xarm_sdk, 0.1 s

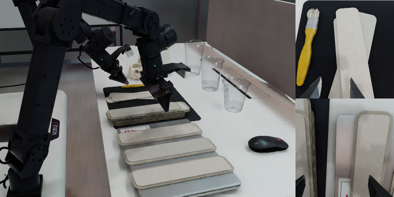R 357 -85 95, 24 3 -97, 11 -99 -1, 80. L 293 205 64, 67 2 -74, 3 -100 0, 36. Camera 143 -899 475, 19 90 -40, 98 -21 0
right.set_servo_cartesian([357.1, -84.9, 95.5, -179.5, -13.8, 6.0])
right.set_gripper_position(774)
left.set_servo_cartesian([293.4, 204.9, 63.9, 180.0, -42.1, 1.9])
left.set_gripper_position(351)

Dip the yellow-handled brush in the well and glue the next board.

right.set_servo_cartesian([352.2, -54.0, 90.6, -180.0, -13.7, 5.3])
left.set_servo_cartesian([292.6, 235.5, 66.1, 179.9, -48.3, -0.1])
left.set_gripper_position(344)
